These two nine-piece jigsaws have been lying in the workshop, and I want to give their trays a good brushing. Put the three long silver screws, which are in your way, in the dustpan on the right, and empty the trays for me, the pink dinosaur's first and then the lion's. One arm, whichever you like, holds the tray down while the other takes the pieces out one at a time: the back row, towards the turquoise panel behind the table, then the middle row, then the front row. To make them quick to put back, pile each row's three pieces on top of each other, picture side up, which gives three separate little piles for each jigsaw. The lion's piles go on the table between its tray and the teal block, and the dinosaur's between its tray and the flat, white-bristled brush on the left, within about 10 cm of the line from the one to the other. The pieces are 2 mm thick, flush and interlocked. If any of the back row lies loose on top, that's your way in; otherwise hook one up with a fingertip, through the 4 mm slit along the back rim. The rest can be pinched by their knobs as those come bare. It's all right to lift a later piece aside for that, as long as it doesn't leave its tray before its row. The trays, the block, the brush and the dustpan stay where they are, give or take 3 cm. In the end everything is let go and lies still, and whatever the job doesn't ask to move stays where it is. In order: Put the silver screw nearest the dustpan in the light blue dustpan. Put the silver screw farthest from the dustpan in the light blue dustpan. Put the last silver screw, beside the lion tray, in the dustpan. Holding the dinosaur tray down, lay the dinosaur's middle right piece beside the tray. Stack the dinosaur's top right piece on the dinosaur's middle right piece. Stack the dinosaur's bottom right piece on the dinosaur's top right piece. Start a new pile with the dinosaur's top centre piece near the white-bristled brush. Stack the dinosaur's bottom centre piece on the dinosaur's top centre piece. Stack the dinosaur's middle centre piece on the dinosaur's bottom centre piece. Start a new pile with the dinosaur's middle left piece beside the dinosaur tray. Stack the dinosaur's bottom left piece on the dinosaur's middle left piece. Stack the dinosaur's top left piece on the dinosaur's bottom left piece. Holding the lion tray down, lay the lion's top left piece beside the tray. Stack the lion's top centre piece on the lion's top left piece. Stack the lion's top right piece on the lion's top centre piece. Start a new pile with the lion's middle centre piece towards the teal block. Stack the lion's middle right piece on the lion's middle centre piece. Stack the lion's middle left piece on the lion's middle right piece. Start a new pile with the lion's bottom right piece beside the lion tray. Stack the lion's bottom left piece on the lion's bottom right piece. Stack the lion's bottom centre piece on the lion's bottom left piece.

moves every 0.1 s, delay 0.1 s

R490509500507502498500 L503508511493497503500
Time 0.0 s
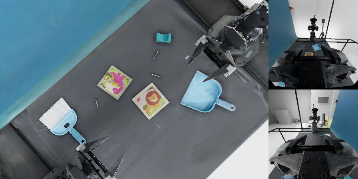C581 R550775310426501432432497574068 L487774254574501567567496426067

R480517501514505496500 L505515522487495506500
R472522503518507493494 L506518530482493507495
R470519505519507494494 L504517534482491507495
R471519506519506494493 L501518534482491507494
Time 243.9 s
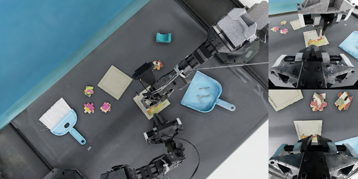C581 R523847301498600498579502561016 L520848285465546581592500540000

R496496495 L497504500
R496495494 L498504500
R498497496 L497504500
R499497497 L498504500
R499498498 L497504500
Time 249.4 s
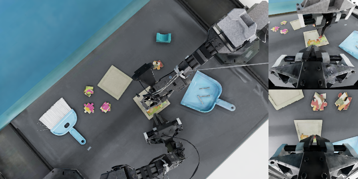C581 R523846300498600499578502562007 L520848285465546581592500540000

R498497500 L497504500
R499499500 L498504500
L498504500
L497504500
L497504500
L497504500
L498504500
L497504500
L497504500
R504501514 L497504500
R508500528 L498504500
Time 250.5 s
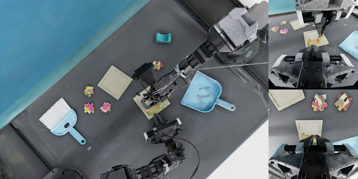C581 R523846301498600499579502562007 L520848285465546581592500540000

R508498538 L497504500
R509499541 L498504500
R509500539 L497504500
R511507532 L497504500
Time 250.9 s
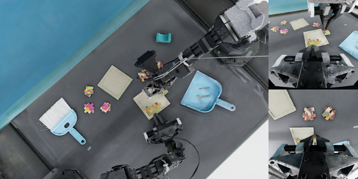C581 R525845315497600499579503561007 L520848285465546581592500540000

R512513527500499499494 L498504500
R510513516 L497504500
R506510506500499498494 L497504500
R505508502500499497494 L498504500
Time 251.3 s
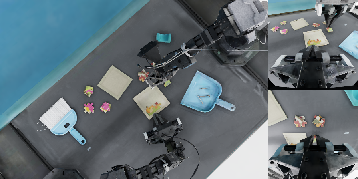C581 R528848322498600499579503561007 L520848285465546581592500540000

R505508501501499497494 L498503500
R505510502501499497494 L498503500
R506510502502499496494 L497504500
R504508502501499497514 L497504500
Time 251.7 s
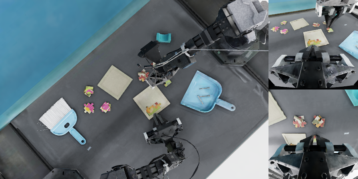C581 R528849322499600499579502561007 L520848285465546581592500540000

R504507500501500498510 L498504500
R503506500501499498506 L498504500
R503506500 L497504500
R504506501 L497504500
